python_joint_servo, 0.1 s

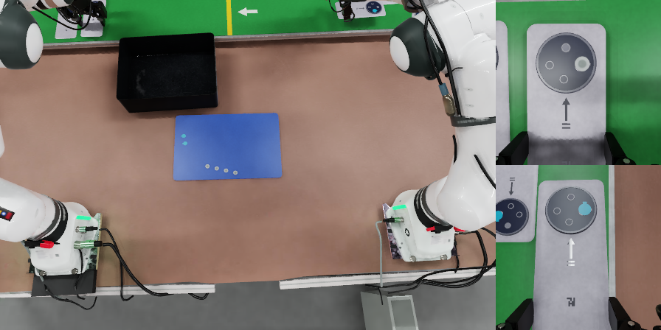R joints 31 45 -19 -81 -6 121 108, 696 -376 103, 2 -34 -94, -100 -7 0, 74. L joints -25 39 24 -100 -20 142 9, 698 508 66, 12 4 -99, 1 -100 -4, 74. Camera -158 -8 1029, 31 -1 -95, -4 -100 0
right.servo_j([0.548, 0.789, -0.329, -1.411, -0.113, 2.113, 1.883])
right.gripper.move(0.074)
left.servo_j([-0.430, 0.678, 0.414, -1.742, -0.346, 2.477, 0.151])
left.gripper.move(0.074)

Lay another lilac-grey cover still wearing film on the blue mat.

right.servo_j([0.548, 0.789, -0.329, -1.410, -0.113, 2.113, 1.883])
right.gripper.move(0.060)
left.servo_j([-0.391, 0.705, 0.378, -1.712, -0.383, 2.485, 0.175])
left.gripper.move(0.060)
